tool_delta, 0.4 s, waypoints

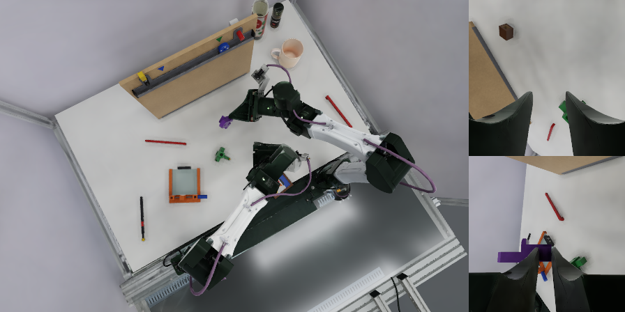R 1 775 237, -92 31 22, 37 85 37, 14. L 91 848 129, 13 81 57, 6 57 -82, 40. Camera 958, 1 99 12, 100 -1 0

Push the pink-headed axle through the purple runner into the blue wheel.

R554501504509519523486 L551518527488533487499
